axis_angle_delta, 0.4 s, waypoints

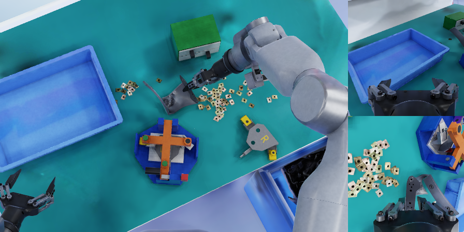R 559 -47 45, -13 64 -76, -40 66 63, 26. L 299 347 139, 79 -18 -58, -24 -97 -2, 90. Camera 115 3 1254, 29 0 -96, -2 -100 0

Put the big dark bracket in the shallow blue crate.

right position: -0.3 1.9 5.5; rotation: -0.22 0.04 -0.98 3.5; gripper: 0.7
